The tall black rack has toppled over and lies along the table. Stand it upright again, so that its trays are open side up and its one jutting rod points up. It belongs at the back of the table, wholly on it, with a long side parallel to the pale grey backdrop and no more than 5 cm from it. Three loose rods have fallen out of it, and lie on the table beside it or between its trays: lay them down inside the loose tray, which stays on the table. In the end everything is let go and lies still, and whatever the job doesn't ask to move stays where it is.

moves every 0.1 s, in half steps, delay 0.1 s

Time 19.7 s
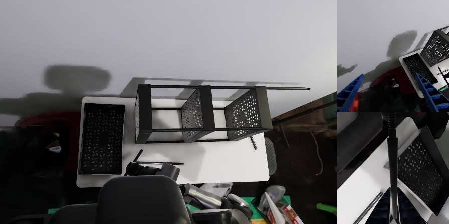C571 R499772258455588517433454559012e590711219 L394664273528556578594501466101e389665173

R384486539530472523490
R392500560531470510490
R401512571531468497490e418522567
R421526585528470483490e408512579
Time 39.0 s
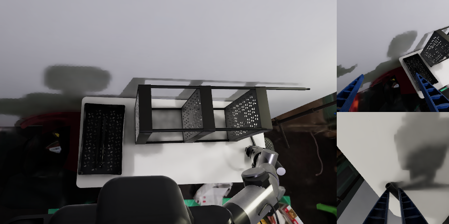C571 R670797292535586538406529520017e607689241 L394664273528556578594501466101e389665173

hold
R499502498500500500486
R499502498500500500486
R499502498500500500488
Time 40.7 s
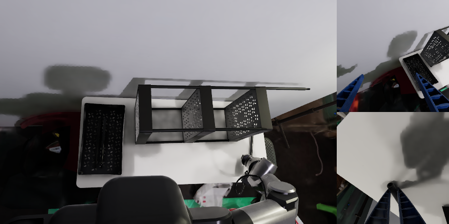C571 R661797275535590528414519548013e617677229 L394664273528556578594501466101e389665173

R433498446506550515490
R431498451506550517490
R431498458506548515490
R438500466504542511490
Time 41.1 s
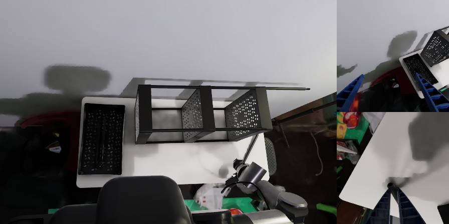C571 R647797264533593519437507577012e620673221 L394664273528556578594501466101e389665173

R443500474504536511490
R457500482504528509490
R469500486502520506490e499508481
R485500493501510502490e498508484
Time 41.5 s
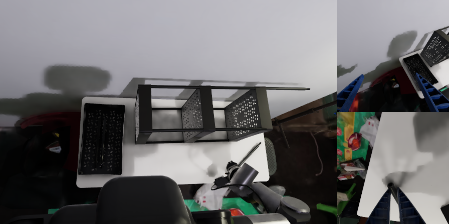C571 R637797258531594513458501591012e620673219 L394664273528556578594501466101e389665173

R496500500
hold
hold
R500498500500500500519
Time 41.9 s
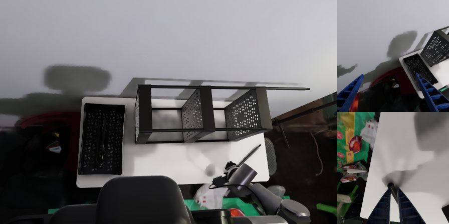C571 R636797258530594512460501592012e620674217 L394664273528556578594501466101e389665173

R500498500500500500519
R516492513501490502517
R534488528501482504505
R559486544501476504500
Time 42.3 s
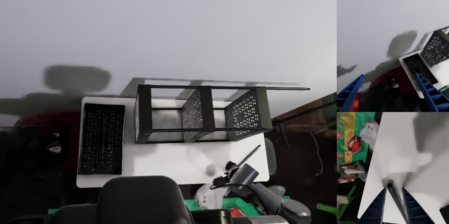C571 R636797259528595514456500590031e620673218 L394664273528556578594501466101e389665173

R570490557501472504500
R573492558503476501500
R559496550504482500500
R539496537504490499500
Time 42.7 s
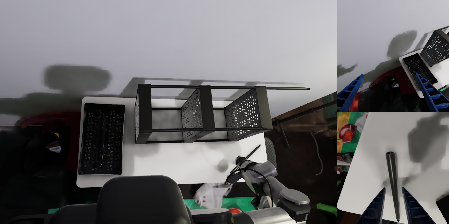C571 R648796268521596518440498580032e620671225 L394664273528556578594501466101e389665173

R528496528502494499500
R525498527501492502500
R522498518
R510498509
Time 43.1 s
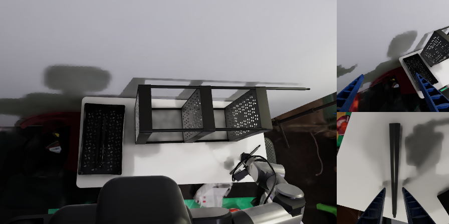C571 R654796273519596520435497576032e619673228 L394664273528556578594501466101e389665173

hold
hold
hold
R500504500502500499492
R498510501502502499492
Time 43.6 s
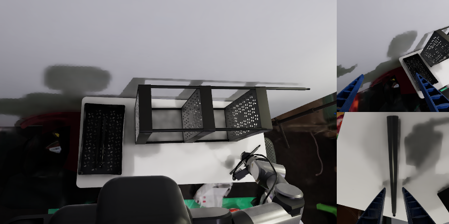C571 R654796274519596521435496576031e619674228 L394664273528556578594501466101e389665173

R496510501500502500491
R499506503500500500495
R501500504500500500478
R501500502500500500479
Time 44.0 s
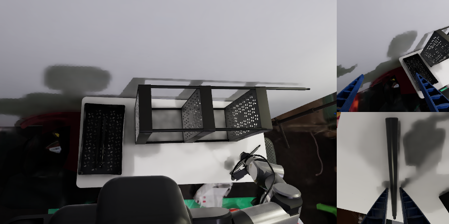C571 R654798273519596520436496577017e618675229 L394664273528556578594501466101e389665173

R501500502500500500489
R499498503500500500490
R501498502500500500490
hold
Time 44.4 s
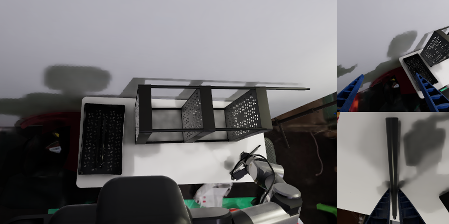C571 R654798273519596520436496577012e618676229 L394664273528556578594501466101e389665173

hold
hold
hold
R492476496
R484452491498498501490
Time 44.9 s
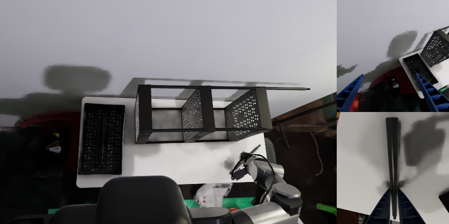C571 R654797273519596520437496577012e618674228 L394664273528556578594501466101e389665173

R459434481495492504490
R434428473495494508490
R407442462496494512490
R391458453496496517490
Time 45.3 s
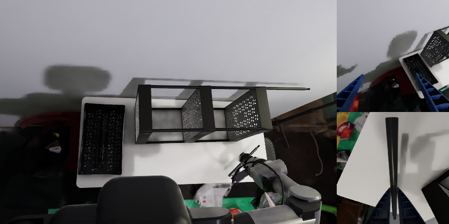C571 R644784270515597519435495576012e622658227 L394664273528556578594501466101e389665173

R379476449495498521490
R380484453498500522490
R376496453498500522490
R376502453498500522490
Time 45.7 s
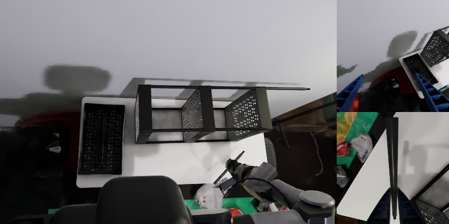C571 R620779261501598517436487576012e623649224 L394664273528556578594501466101e389665173

R374506455500500523490
R374508455500500523490e503528467
R371506457498498524490e503536463
R372504460500498523490
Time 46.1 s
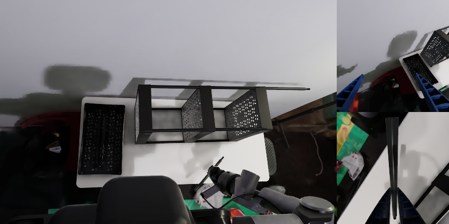C571 R594780254485597518439477575012e623652220 L394664273528556578594501466101e389665173

R373500469502494523490
R371496474502492523490
R369492481504490522490
R366488484506488521490
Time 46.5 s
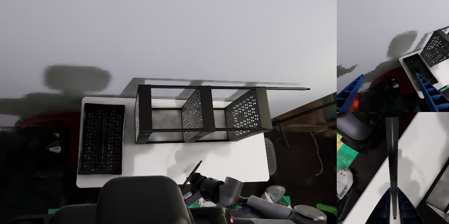C571 R568780249470593519439466572012e623661213 L394664273528556578594501466101e389665173

R365484488506484521490
R364482495508484522490
R367478503510482522490e473576480
R367476505510480522490e469578486
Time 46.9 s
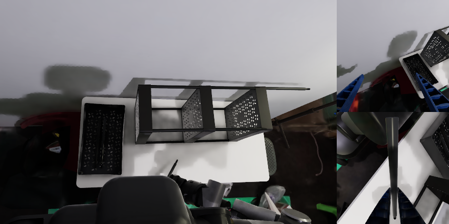C571 R541777247454587519437453562012e619674210 L394664273528556578594501466101e389665173

R371474514512480521490
R369474515513476519490
R370476523514474514490
R371480531514474510490
